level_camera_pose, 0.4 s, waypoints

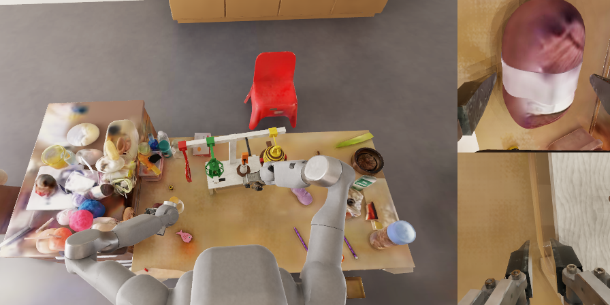R 110 1345 502, -20 96 17, -16 -21 97, 21. L -388 1418 369, -38 89 24, -90 -42 12, 87. Camera 1451, -1 89 46, 100 1 0
R528836375480596517484479597021 L403854342462589524410458512087

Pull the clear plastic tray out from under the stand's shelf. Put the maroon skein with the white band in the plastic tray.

R527839375480596517484479596020 L403855342462589524410458512088
